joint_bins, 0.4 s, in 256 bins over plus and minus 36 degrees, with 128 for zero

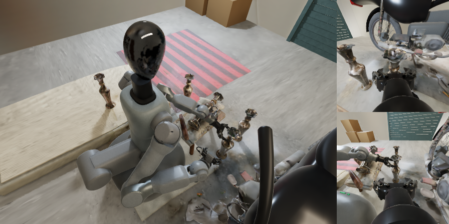R joints -112 78 72 136 16 -35 -43, 292 -319 406, 76 26 -59, 29 -96 -5, 97. L joints 16 -80 43 -68 -40 20 8, 541 -258 296, 38 -77 -51, -90 -44 0, 96. Camera -247 -588 1479, 35 53 -78, 84 -55 0

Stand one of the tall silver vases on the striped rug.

128 128 128 128 128 128 128 255 127 121 129 139 129 124 130 254
